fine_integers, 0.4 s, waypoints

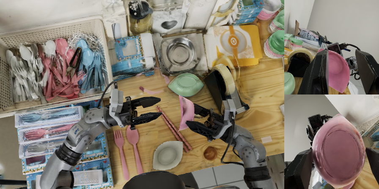R 226 -130 149, 49 81 31, 74 -20 -65, 70. L 249 -42 212, -1 -96 29, -93 12 34, 35. Camera 106 23 907, 25 -5 -97, -18 -98 0
22632,-12966,14919,-13348,-1881,-11743,6995,24911,-4224,21156,11056,-7701,10141,3537

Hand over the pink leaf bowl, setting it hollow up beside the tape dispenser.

21835,-12098,18197,-9802,-949,-11582,2991,24819,-4226,21431,10940,-7631,10119,3616
